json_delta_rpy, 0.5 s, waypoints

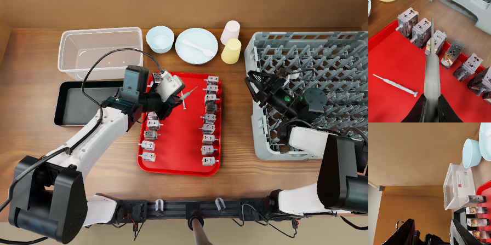R 394 -184 206, 71 71 -1, -2 0 -100, 34. L 345 42 147, 32 -71 -63, -85 -51 15, 11. Camera 60 28 787, 31 -1 -95, -2 -100 0

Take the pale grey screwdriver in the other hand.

{"right": {"position": {"x": -54.4, "y": 121.4, "z": -12.6}, "rotation": {"roll": 0.1, "pitch": 0.2, "yaw": 20.9}, "grip": 0.37}, "left": {"position": {"x": -19.7, "y": -3.2, "z": 33.2}, "rotation": {"roll": -41.0, "pitch": 38.8, "yaw": 19.3}, "grip": 0.00}}
